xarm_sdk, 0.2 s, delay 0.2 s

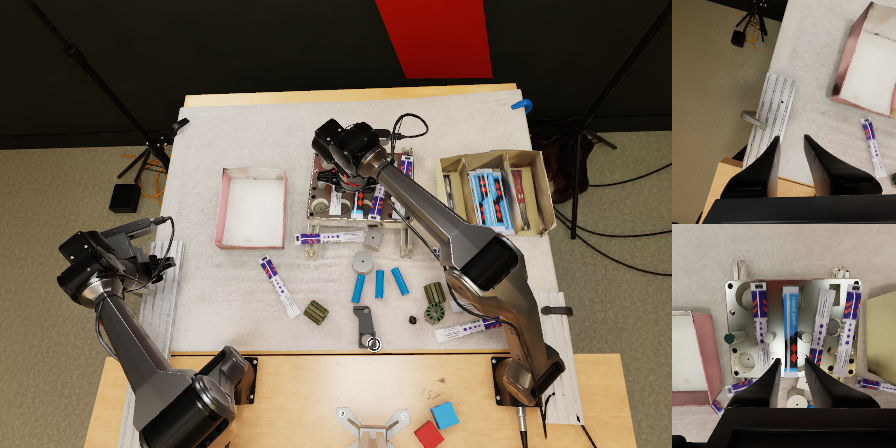R 386 24 137, 23 -4 -97, -7 -100 2, 29. L 196 446 151, 30 9 -95, 31 -95 1, 28. Camera -38 -1 955, 38 8 -92, 0 -100 -8
right.set_servo_cartesian([386.2, 23.6, 137.3, 178.7, -13.5, -3.7])
right.set_gripper_position(246)
left.set_servo_cartesian([195.8, 445.6, 151.4, 179.4, -18.5, 18.5])
left.set_gripper_position(239)

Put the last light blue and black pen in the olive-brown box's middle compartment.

right.set_servo_cartesian([389.9, 22.1, 85.1, 178.8, -14.1, -3.7])
right.set_gripper_position(254)
left.set_servo_cartesian([195.5, 445.3, 151.2, 179.4, -18.4, 18.5])
left.set_gripper_position(243)
